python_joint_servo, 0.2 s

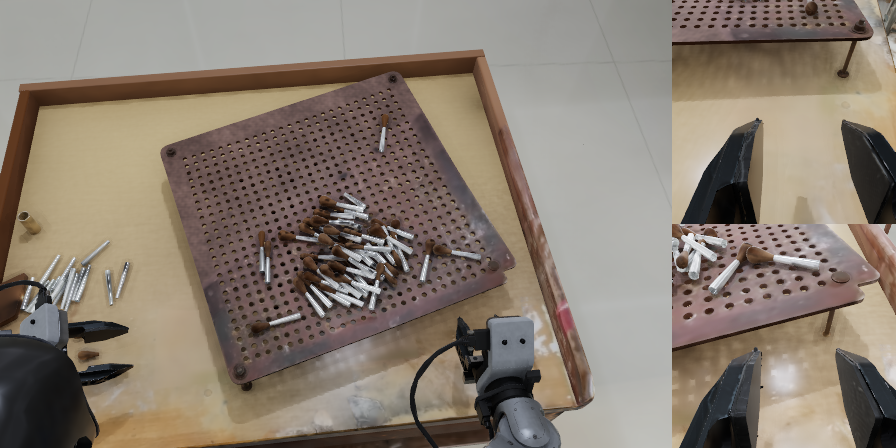R joints 16 -49 -53 -1 40 37 48, 237 -402 73, 92 10 -38, 10 -100 -3, 40. L joints -6 69 7 -48 -62 39 -31, 199 46 75, 27 -89 -38, -95 -31 3, 44. Camera -49 -223 788, 52 1 -86, 1 -100 0
right.servo_j([0.277, -0.860, -0.931, -0.019, 0.695, 0.640, 0.846])
right.gripper.move(0.040)
left.servo_j([-0.097, 1.205, 0.117, -0.844, -1.085, 0.673, -0.538])
left.gripper.move(0.044)

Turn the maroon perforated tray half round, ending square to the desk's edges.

right.servo_j([0.218, -0.856, -0.884, 0.067, 0.649, 0.564, 0.846])
left.servo_j([-0.262, 1.158, -0.100, -0.876, -1.048, 0.684, -0.494])
left.gripper.move(0.042)
